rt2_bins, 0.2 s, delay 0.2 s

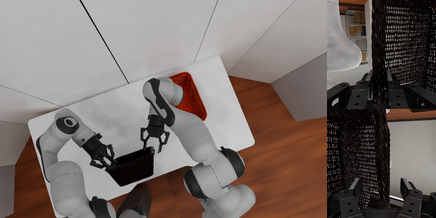R 350 -12 310, -88 47 -7, -47 -88 -5, 55. L 336 181 333, -90 -43 -11, 43 -90 5, 16. Camera 360 -69 1510, 12 -4 -99, -32 -95 0

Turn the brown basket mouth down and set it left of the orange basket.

0 130 127 128 128 128 127 133 128 128 128 128 128 128 254
